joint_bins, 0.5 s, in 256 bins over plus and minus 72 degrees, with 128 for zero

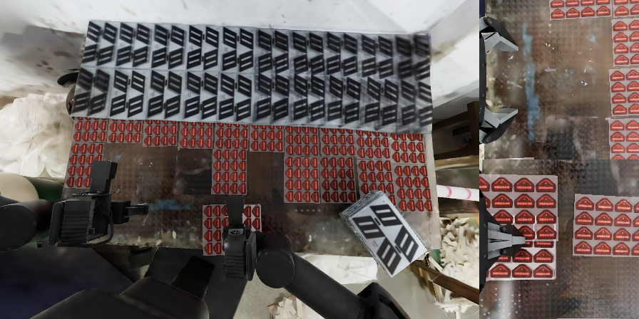R joints -27 -46 80 -126 -109 35 -80, 179 -86 23, 14 3 -99, 42 -91 3, 0. L joints -87 83 -157 -154 114 -18 66, 117 242 87, 6 2 -100, 34 -94 0, 94. Camera 275 -50 751, 15 7 -99, 39 -92 0

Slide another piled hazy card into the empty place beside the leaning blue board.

126 142 137 132 128 119 119 0 128 128 128 128 128 128 128 224
